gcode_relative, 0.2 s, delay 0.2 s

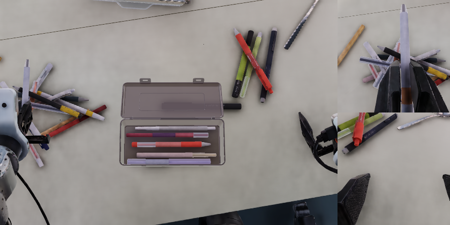R 275 -320 35, 89 13 -44, 22 -97 15, 82. L 348 200 93, 75 -12 -65, -16 -99 0, 10. Camera 142 -15 844, 20 -3 -98, -15 -99 0

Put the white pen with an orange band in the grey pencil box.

T2 G91 G1 X0.0 Y0.0 Z0.0 A0.0 B0.0 C0.0 S0.0
